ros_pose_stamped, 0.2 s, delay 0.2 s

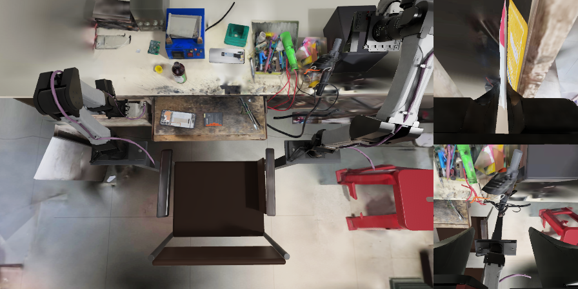R 269 -438 405, 48 2 -88, 2 -100 -2, 87. L 207 468 -10, 19 0 -98, -98 0 -19, 10. Camera -146 4 1058, 18 0 -98, -1 -100 0
right_pose: {position: {x: 0.2689, y: -0.4378, z: 0.4049}, orientation: {x: -0.969, y: -0.006, z: -0.247, w: 0.010}}
right_gripper: {position: 0.0869}
left_pose: {position: {x: 0.2069, y: 0.4681, z: -0.0095}, orientation: {x: -0.706, y: 0.702, z: -0.065, w: 0.067}}
left_gripper: {position: 0.0100}

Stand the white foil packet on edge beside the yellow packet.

right_pose: {position: {x: 0.2689, y: -0.4378, z: 0.4050}, orientation: {x: -0.969, y: -0.006, z: -0.248, w: 0.010}}
right_gripper: {position: 0.0870}
left_pose: {position: {x: 0.2082, y: 0.4676, z: -0.0224}, orientation: {x: -0.708, y: 0.701, z: -0.060, w: 0.060}}
left_gripper: {position: 0.0000}
